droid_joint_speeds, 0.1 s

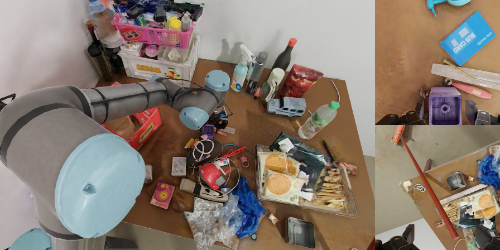R joints 44 -126 110 -94 -71 -41, 372 -372 434, 47 -1 -88, 3 100 1, 88. L joints -89 -122 -95 -53 90 -209, 640 184 42, 0 0 -100, 50 -86 0, 64. Camera 231 5 809, 42 30 -86, 58 -81 0

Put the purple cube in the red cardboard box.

[0.00, 0.00, 0.00, 0.00, 0.00, 0.00, 0.00, -0.01, -0.01, -0.01, 0.02, 0.00, -0.01, 0.27]
